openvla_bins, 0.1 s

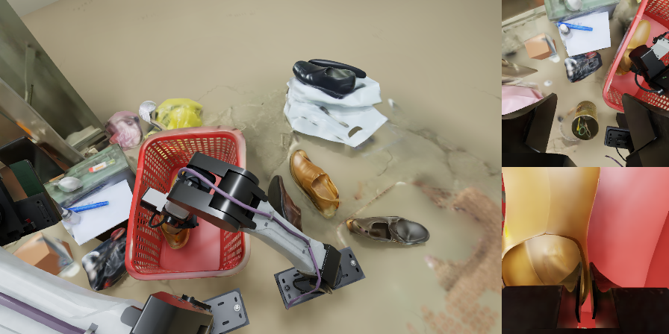R -206 179 868, -8 11 99, 100 2 8, 8. L -372 86 435, -31 -12 94, 90 -36 24, 87. Camera 895, 0 -48 -88

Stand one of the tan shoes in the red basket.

127 130 130 128 128 128 0 128 128 128 128 128 128 255
